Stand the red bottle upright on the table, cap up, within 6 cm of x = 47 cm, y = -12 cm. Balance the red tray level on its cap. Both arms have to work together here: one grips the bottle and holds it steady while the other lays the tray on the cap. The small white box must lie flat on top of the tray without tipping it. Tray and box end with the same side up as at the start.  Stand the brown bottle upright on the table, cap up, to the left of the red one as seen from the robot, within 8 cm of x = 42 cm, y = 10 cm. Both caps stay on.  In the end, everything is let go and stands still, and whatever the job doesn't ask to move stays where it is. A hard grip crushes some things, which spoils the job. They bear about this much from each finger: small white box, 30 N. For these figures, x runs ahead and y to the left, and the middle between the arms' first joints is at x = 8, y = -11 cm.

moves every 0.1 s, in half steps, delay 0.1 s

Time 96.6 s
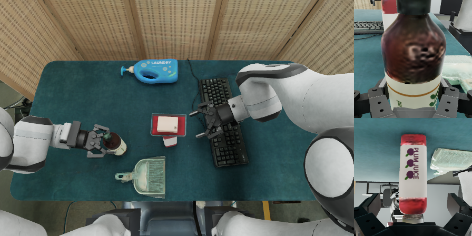C568 R515682312412542478525501403085e567559253 L437693296594534493494497400056e412565256

L501506513506498496490
L501504513505498498490
L501504513505498498490
L501504513505498498490
L502504512505498498490
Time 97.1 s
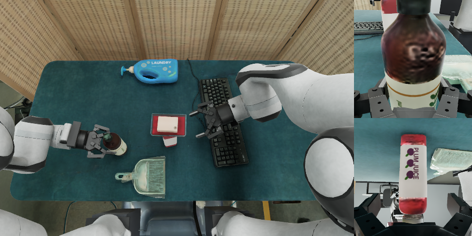C568 R515682312412543478525501403085e567559253 L437693297594534494494499400056e411565256

L501504509
L500504506
L498504506
L499504504
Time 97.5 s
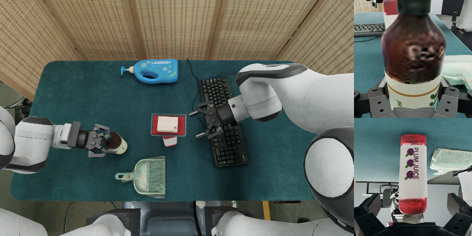C568 R515682312412543478525501403085e567559253 L438693297594533495495500400056e411565257

L499504502
L497504501
L497504501
hold
hold
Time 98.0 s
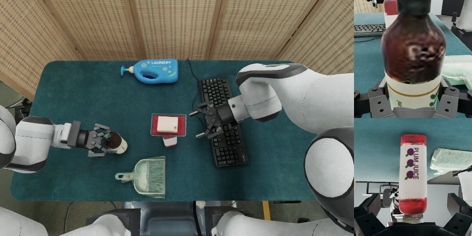C568 R515682312412542478525501403085e567559253 L438693298594533495495500400056e411566257

hold
hold
hold
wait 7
L500502500500500500530
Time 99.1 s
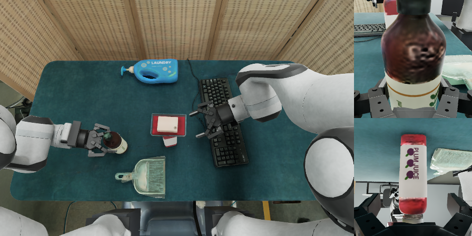C568 R515682312412542478525501403085e567559253 L437694298594533495495500400056e411566257

L500500500500500500530
L500500500500500500530
L501498498500500500524
L491490494499502497512
